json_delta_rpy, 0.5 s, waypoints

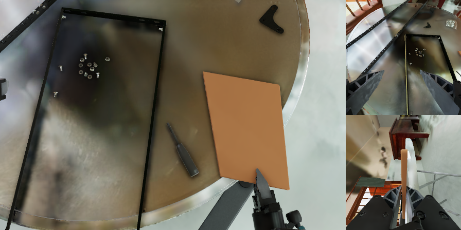R 256 -236 5, 100 1 0, 0 0 -100, 6. L 460 297 217, 54 -16 -82, -26 -97 1, 83. Camera 91 -14 874, 36 -5 -93, -14 -99 0

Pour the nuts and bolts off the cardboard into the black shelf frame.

{"right": {"position": {"x": -2.5, "y": 0.8, "z": -1.5}, "rotation": {"roll": 0.1, "pitch": 0.1, "yaw": 0.1}, "grip": 0.00}}
